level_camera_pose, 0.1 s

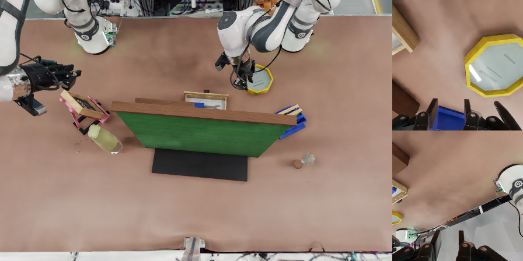R -413 647 444, 35 68 64, -81 -13 57, 26. L 221 918 546, 36 92 -14, 55 -9 83, 38. Camera 1042, -1 94 34, 100 2 0
R397662361535568564419487557026 L555729387536592486555491583038

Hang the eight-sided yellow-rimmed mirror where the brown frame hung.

L561738394520598495545495589038
